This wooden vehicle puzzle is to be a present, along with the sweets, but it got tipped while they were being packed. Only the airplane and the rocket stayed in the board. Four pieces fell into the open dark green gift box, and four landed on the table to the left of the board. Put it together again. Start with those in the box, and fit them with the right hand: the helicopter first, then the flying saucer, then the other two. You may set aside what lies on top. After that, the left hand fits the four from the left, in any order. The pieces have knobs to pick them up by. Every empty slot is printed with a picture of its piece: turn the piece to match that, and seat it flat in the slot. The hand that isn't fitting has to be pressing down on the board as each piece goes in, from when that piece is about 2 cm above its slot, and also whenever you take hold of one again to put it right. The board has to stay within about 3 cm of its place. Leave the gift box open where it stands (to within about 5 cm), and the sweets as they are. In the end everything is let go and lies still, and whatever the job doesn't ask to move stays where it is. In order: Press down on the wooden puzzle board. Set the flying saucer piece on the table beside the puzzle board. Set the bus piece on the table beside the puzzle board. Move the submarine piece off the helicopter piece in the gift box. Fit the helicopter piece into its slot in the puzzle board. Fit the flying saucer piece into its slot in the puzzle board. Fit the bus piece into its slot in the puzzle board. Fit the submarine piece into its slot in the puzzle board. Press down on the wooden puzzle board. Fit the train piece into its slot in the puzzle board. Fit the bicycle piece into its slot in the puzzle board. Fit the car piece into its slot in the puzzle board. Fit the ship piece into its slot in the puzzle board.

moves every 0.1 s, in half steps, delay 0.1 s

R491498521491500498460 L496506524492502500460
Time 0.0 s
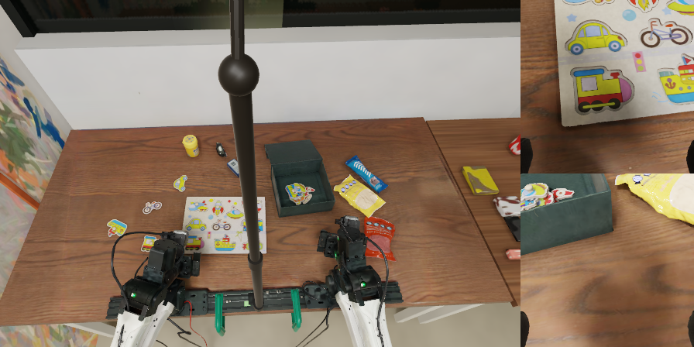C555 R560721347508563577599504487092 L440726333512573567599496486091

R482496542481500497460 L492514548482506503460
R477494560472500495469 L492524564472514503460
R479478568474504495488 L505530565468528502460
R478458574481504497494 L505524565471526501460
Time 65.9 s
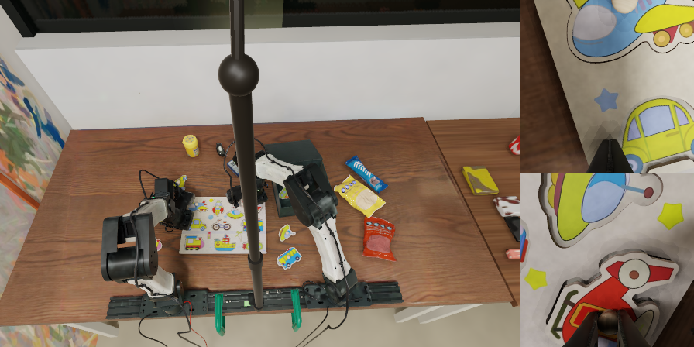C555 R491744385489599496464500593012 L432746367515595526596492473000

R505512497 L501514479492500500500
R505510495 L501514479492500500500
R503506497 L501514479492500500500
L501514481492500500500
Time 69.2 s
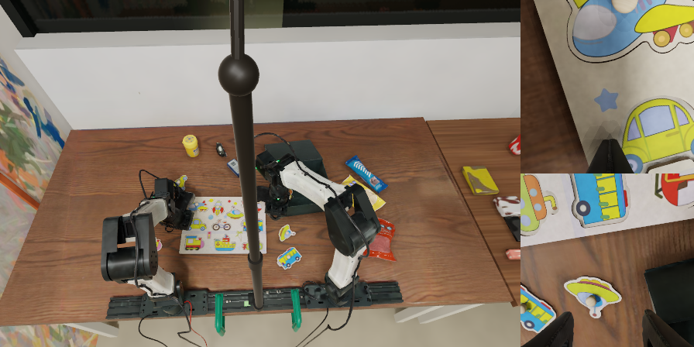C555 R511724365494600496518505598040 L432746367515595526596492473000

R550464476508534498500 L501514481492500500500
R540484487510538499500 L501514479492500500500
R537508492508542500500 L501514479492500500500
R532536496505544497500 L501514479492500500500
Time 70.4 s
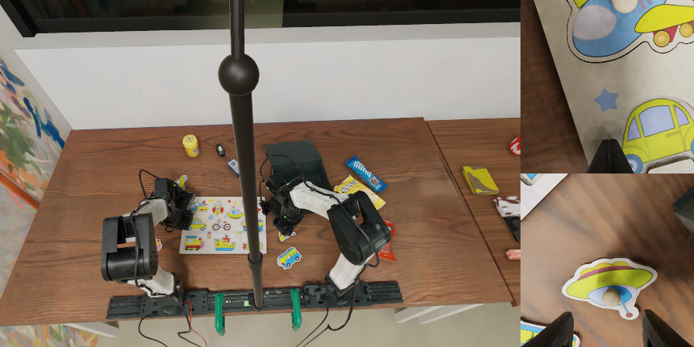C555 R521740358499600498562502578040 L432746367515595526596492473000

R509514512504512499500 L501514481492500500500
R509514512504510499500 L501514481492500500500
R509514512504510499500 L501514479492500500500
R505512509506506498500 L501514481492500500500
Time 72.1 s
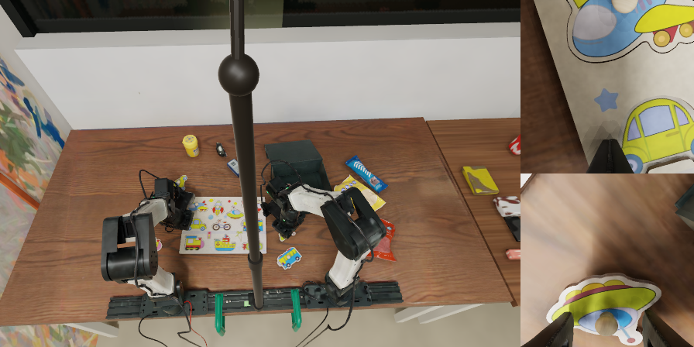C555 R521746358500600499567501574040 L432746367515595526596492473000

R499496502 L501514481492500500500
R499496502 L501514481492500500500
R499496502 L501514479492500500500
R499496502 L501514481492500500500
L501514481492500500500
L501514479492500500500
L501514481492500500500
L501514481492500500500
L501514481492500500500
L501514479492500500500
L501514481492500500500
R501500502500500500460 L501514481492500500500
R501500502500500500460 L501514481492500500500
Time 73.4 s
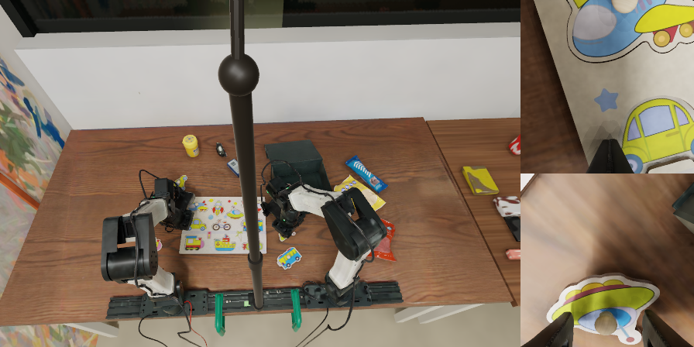C555 R521745359499600500567501574028 L432746367515595526596492473000

R498500501500500500484 L501514479492500500500
R498500501500498500489 L501514479492500500500
R500500500500500500489 L501514481492500500500
R501500502500500500489 L501514479492500500500
R490460511505496503490 L501514481492500500500
R481422522510490506490 L501514481492500500500
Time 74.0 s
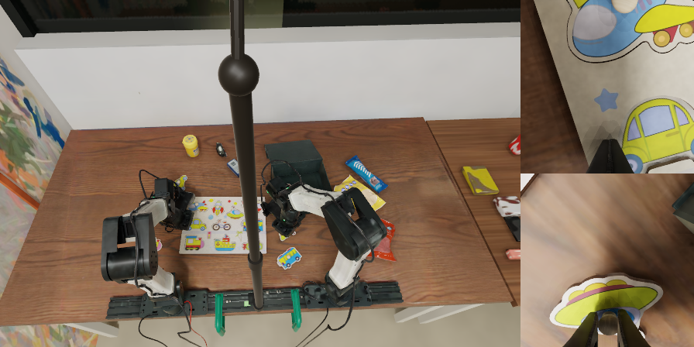C555 R521745359500600500567501574012 L432746367515595526596492473000

R466420530510476506490 L501514481492500500500
R457440532507462502490 L501514479492500500500
R458472520499450498490 L501514481492500500500
R457488516499444496490 L501514479492500500500
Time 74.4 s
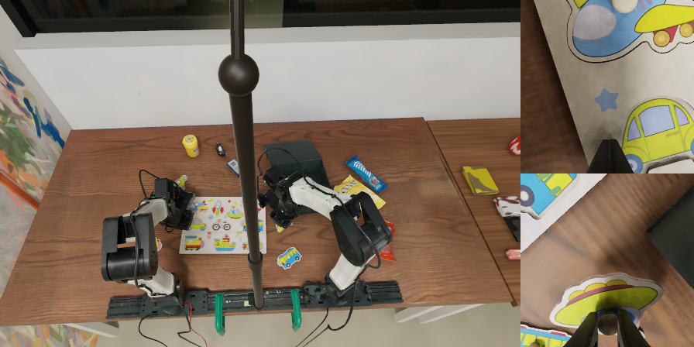C555 R517734363497600504560499580012 L432746367515595526596492473000

R459500515497442495490 L501514479492500500500
R456502514497442495490 L501514479492500500500
R456504514498442494490 L501514481492500500500
R456506514499442496490 L501514481492500500500
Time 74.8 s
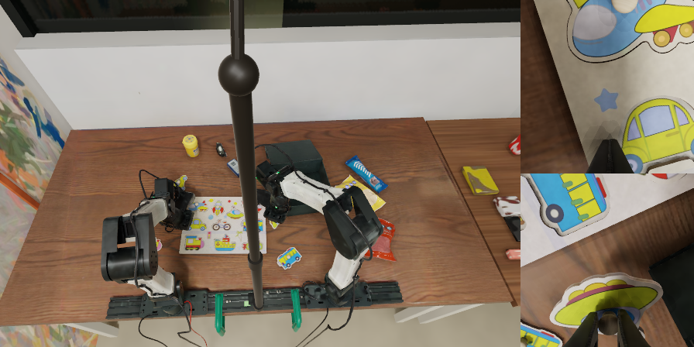C555 R511732365497600503537498593012 L432746367515595526596492473000

R458506513497440497490 L501514481492500500500
R458506513497440495490 L501514481492500500500
R456508512497440495490 L501514481492500500500
R456508512497440497490 L501514479492500500500
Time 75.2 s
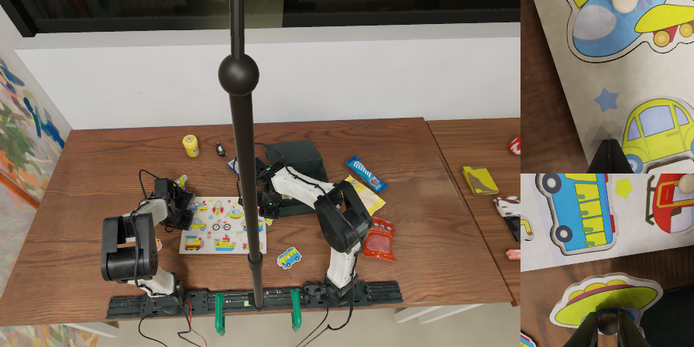C555 R505731368497600503511497599012 L432746367515595526596492473000

R456508512497440497490 L501514481492500500500
R457508511497440495490 L501514481492500500500
R455508510497440495490 L501514481492500500500
R455510510498440494490 L501514481492500500500
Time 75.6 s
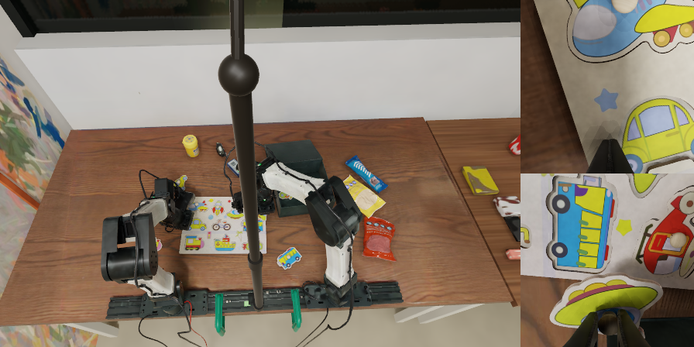C555 R499731371497600503483497599012 L432746367515595526596492473000

R455510510499440496490 L501514479492500500500
R455510510497440497490 L501514481492500500500
R457512511497440495490 L501514479492500500500
R457512511497440495490 L501514481492500500500
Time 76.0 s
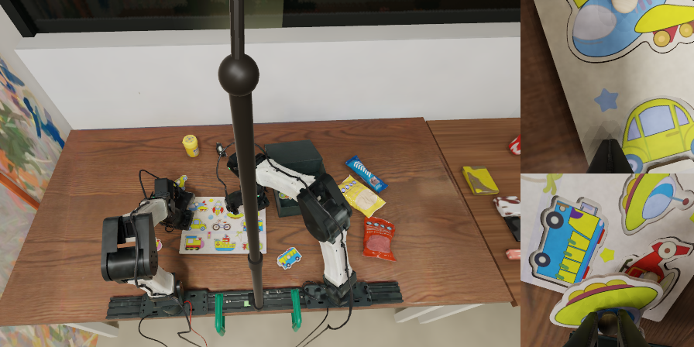C555 R492730375496600503457495590012 L432746367515595526596492473000

R457514509497440495490 L501514479492500500500
R455514510497440495490 L501514481492500500500
R455514510497440497490 L501514481492500500500
R455516508497438497490 L501514481492500500500
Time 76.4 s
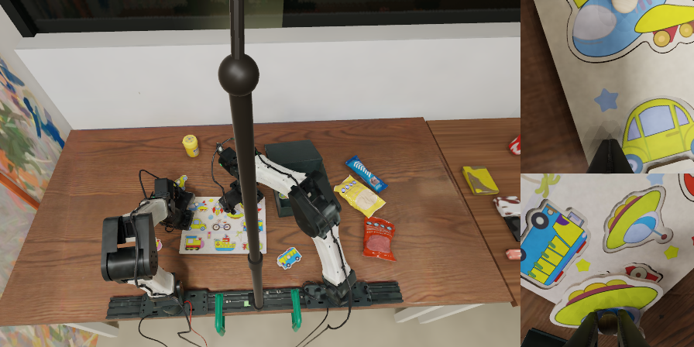C555 R486730378496600503435495576012 L432746367515595526596492473000

R456516507497438495490 L501514479492500500500
R456518507497438495490 L501514481492500500500
R453528504497440495490 L501514481492500500500
R457536501497444495490 L501514479492500500500
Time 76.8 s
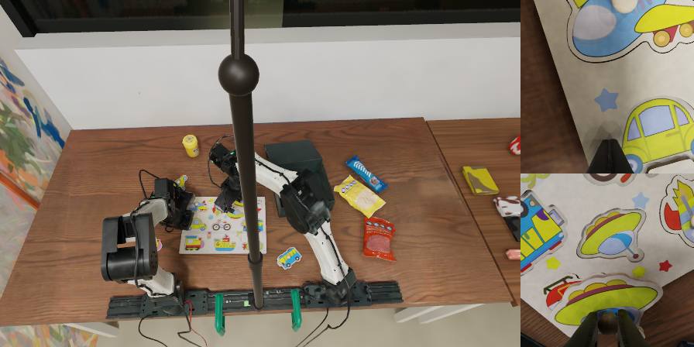C555 R479729381496600503417495555012 L432746367515595526596492473000

R468536496497456495490 L501514481492500500500
R484540488495472495490 L501514479492500500500
R494540485495484495490 L501514481492500500500
R499542482492490494490 L501514481492500500500
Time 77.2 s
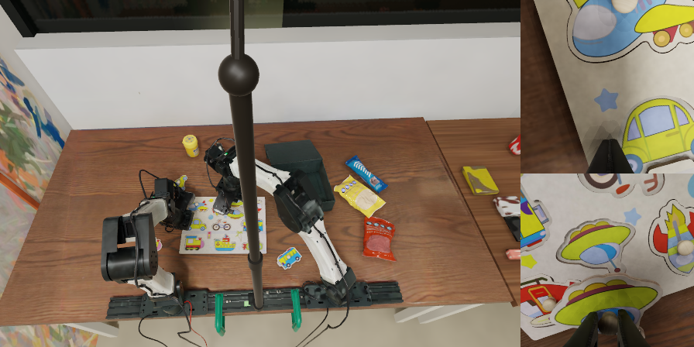C555 R475731382496600503408495539012 L432746367515595526596492473000

R502548477492492492490 L501514481492500500500
R503552474491494490490 L501514481492500500500
R505554472489494490490 L501514481492500500500
R505550474489494490490 L501514479492500500500
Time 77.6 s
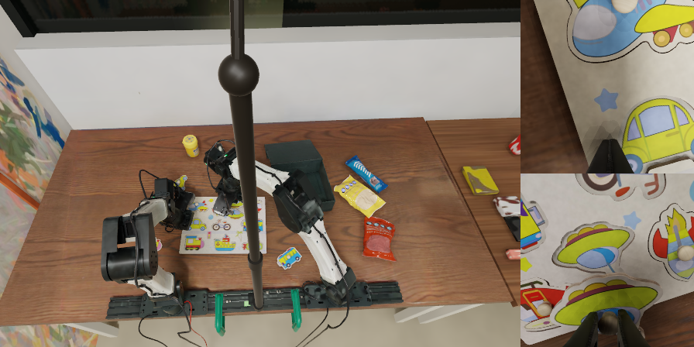C555 R475733381496600503407495537012 L432746367515595526596492473000

R506550476491496490490 L501514481492500500500
R505548478492496492490 L501514481492500500500
R505546478492496492490 L501514479492500500500
R505542478492496492490 L501514481492500500500
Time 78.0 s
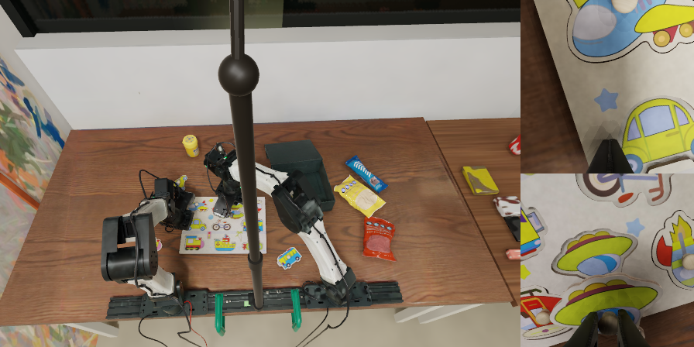C555 R475735380496600503407496537012 L432746367515595526596492473000

R505538480492496492490 L501514481492500500500
R505538480492496492490 L501514481492500500500
R505536480492496492490 L501514481492500500500
R505536480492496492490 L501514481492500500500
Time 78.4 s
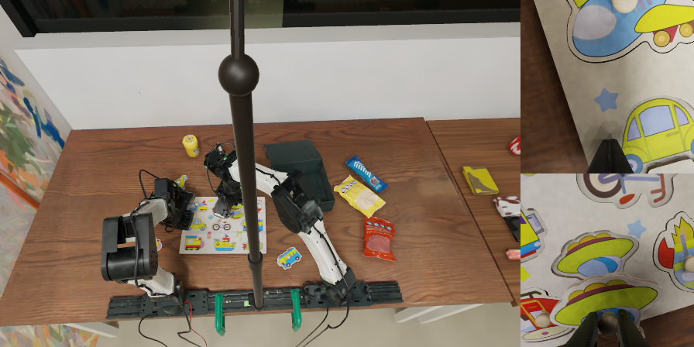C555 R475736380496600502407496537012 L432746367515595526596492473000

R504532482492496492490 L501514479492500500500
R503522489495498495490 L501514479492500500500
R503510495 L501514481492500500500
L501514481492500500500
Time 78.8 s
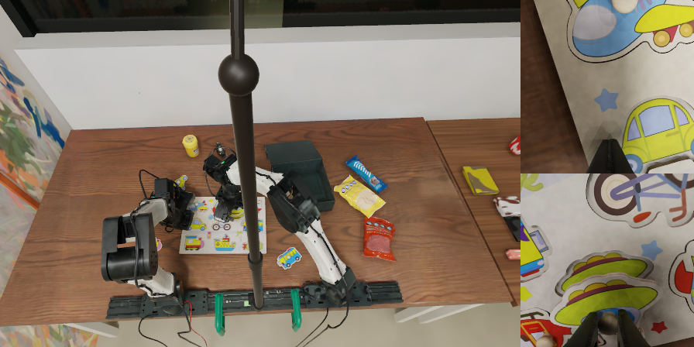C555 R475740378500600499407500536012 L432746367515595526596492473000

L501514481492500500500
L501514479492500500500
L501514481492500500500
R498506499 L501514479492500500500
R497512495 L501514481492500500500
R494518493500502500490 L501514481492500500500
R494514493 L501514481492500500500
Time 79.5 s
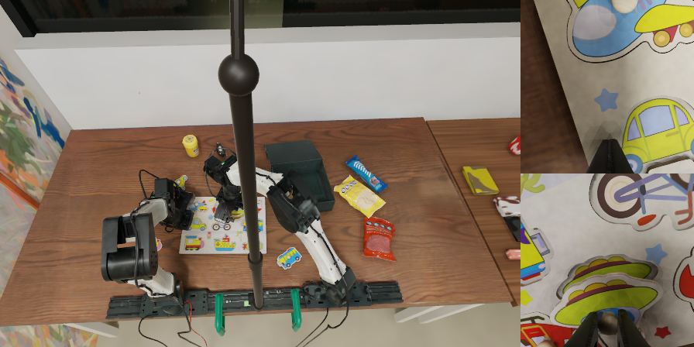C555 R476741378500600499406500535012 L432746367515595526596492473000

R497512495 L501514479492500500500
R499512498 L501514481492500500500
R500512500 L501514481492500500500
R498512501 L501514481492500500500
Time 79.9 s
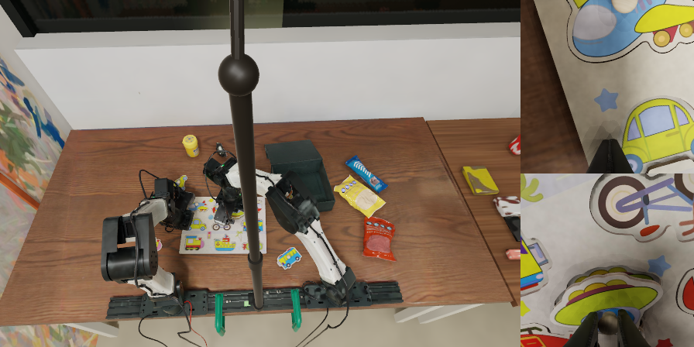C555 R475743377500600499406501534012 L432746367515595526596492473000

R501514498 L501514481492500500500
R505516495 L501514479492500500500
R503512497 L501514479492500500500
R500504500 L501514481492500500500
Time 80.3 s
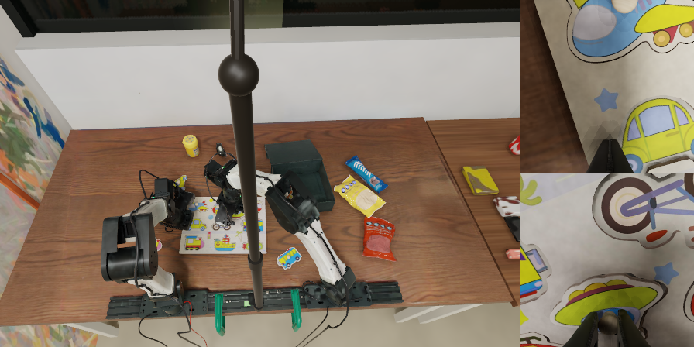C555 R476744376500600499406501534012 L432746367515595526596492473000

L501514481492500500500
L501514481492500500500
L501514479492500500500
L501514479492500500500
L501514479492500500500
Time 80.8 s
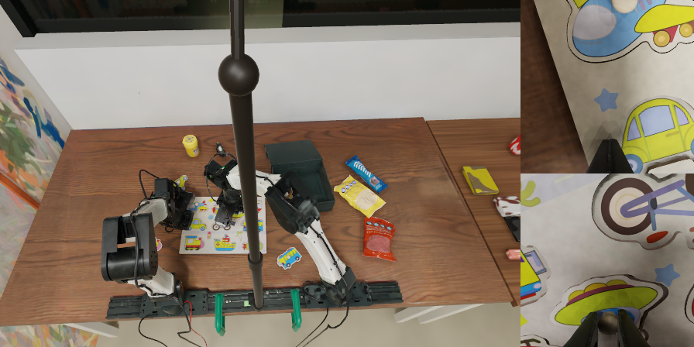C555 R476745376500600499406501535012 L432746367515595526596492473000

L501514479492500500500
L501514481492500500500
L501514481492500500500
L501514481492500500500
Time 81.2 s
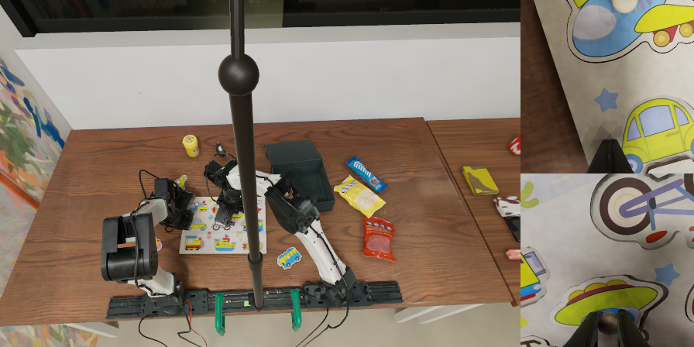C555 R476745376500600499407501536012 L432746367515595526596492473000

L501514481492500500500
L501514479492500500500
R498496501501500502521 L501514479492500500500
R495490503503500503521 L501514481492500500500
R491480506503500505516 L501514481492500500500
R488472509504500507500 L501514481492500500500
R493444506506506507500 L501514481492500500500
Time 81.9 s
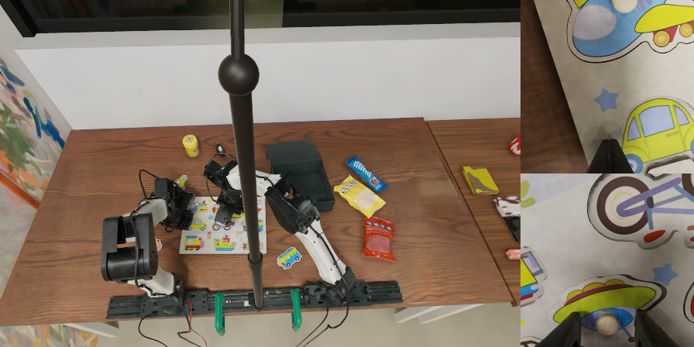C555 R475745377500600499407500536031 L432746367515595526596492473000

R497416503506514509500 L501514479492500500500
R517416485506520509509 L501514481492500500500
R528418474509522510509 L501514481492500500500
R549434458506524509505 L501514481492500500500
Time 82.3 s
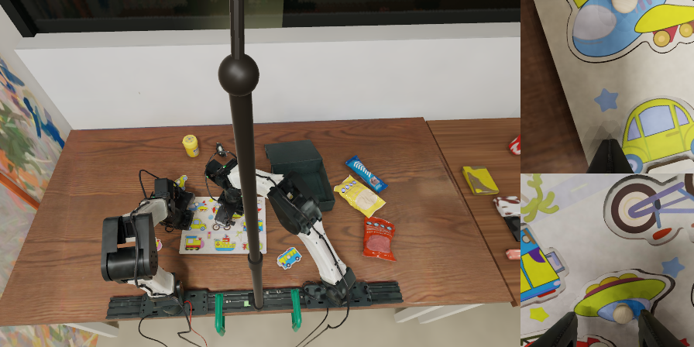C555 R478741374501600498409501542037 L432746367515595526596492473000

R535456470503518505500 L501514481492500500500
R539470467503518505500 L501514479492500500500
R547476460503520505500 L501514481492500500500
R557474452503520505500 L501514481492500500500
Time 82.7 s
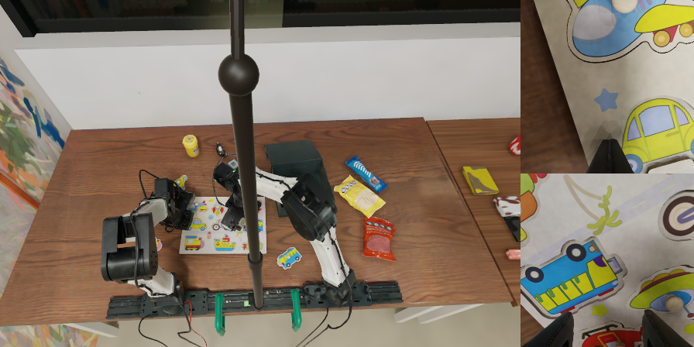C555 R486737367501600498413502550040 L432746367515595526596492473000

R556468454506522509500 L501514479492500500500
R556470454506522509500 L501514479492500500500
R556474454506522507500 L501514479492500500500
R557478456506524507500 L501514481492500500500
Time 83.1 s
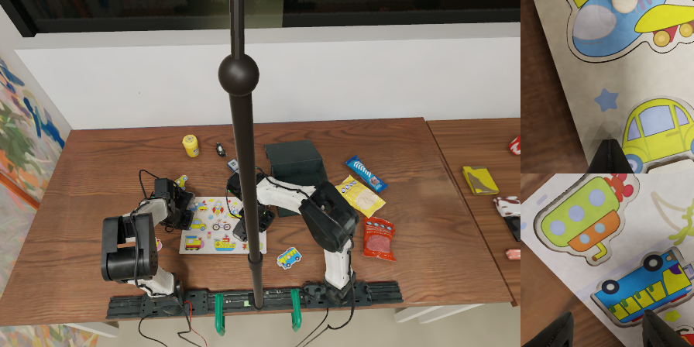C555 R497736357500600499419501558040 L432746367515595526596492473000

R559482455506524507500 L501514481492500500500
R559482455505524505500 L501514479492500500500
R559482455503524505500 L501514479492500500500
R559484455503524505500 L501514481492500500500
